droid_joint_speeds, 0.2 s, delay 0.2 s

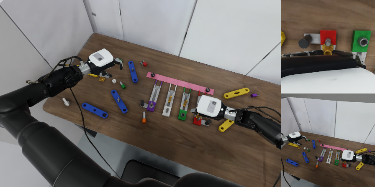R joints -51 -46 75 1 -47 -23 -1, 400 -98 36, -2 -1 -100, -1 100 -1, 18, tips -45 138 167, -42 171 164, -39 122 101, -55 121 97, -76 122 92. L joints -34 77 -61 9 10 -16 16, 447 353 134, 13 -34 -93, 73 -60 32, 48, tips 31 123 178, 29 188 176, 27 120 107, 46 120 106, 67 124 106. Camera 56 99 807, 42 13 -90, 31 -95 0

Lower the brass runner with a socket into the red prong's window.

[0.00, 0.00, 0.01, 0.00, 0.00, 0.01, -0.01, 1.00, 0.000, 0.000, 0.000, 0.000, 0.000, 0.000, 0.000, 0.000, 0.000, 0.000, 0.000, 0.000, 0.000, 0.000, 0.000, 0.00, 0.00, 0.00, 0.00, 0.00, 0.00, 0.00, 0.53, 0.000, 0.000, 0.000, 0.000, 0.000, 0.000, 0.000, 0.000, 0.000, 0.000, 0.000, 0.000, 0.000, 0.000, 0.000]
